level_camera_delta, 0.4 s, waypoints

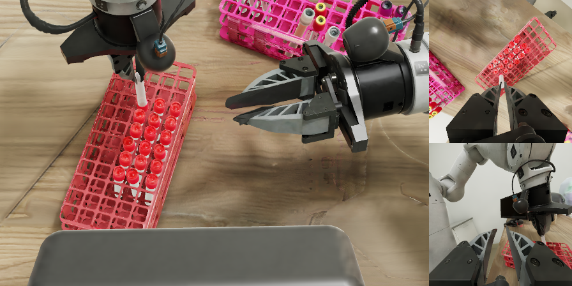R 35 600 331, -97 0 -23, -23 29 93, 26. L -79 699 431, 0 100 0, -86 0 -51, 9. Camera 842, 1 90 44, 100 -1 0

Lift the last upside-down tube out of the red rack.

R500500500500500500499 L499456496501487494491
